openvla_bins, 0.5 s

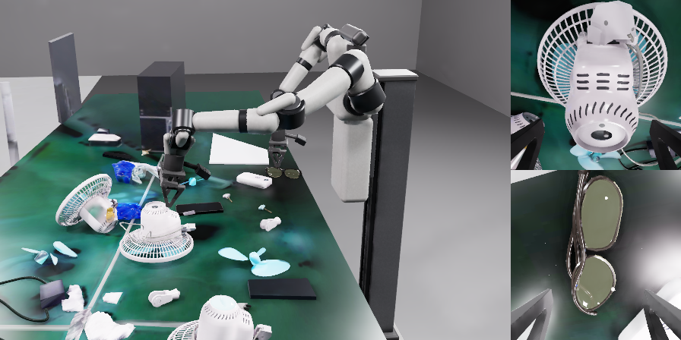R 90 -35 2315, 1 94 34, -13 34 -93, 73. L -254 79 1699, -21 93 30, 24 34 -91, 89. Camera 824, 0 -94 -34

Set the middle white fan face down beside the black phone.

128 132 132 128 131 128 205 129 135 129 128 127 128 255
